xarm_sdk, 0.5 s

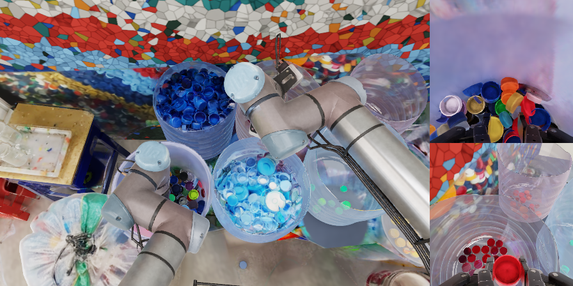R 641 -243 310, 18 -52 -83, -95 -32 -1, 34. L 478 181 117, -20 17 -96, 65 76 0, 38. Camera 299 41 1005, 37 -9 -92, -23 -97 0
right.set_servo_cartesian([640.9, -242.9, 309.8, -179.6, -33.6, -71.8])
right.set_gripper_position(332)
left.set_servo_cartesian([477.8, 181.0, 117.1, 180.0, -15.2, 139.8])
left.set_gripper_position(366)

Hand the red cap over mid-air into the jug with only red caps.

right.set_servo_cartesian([644.9, -248.7, 301.4, -179.8, -33.9, -71.7])
right.set_gripper_position(0)
left.set_gripper_position(368)
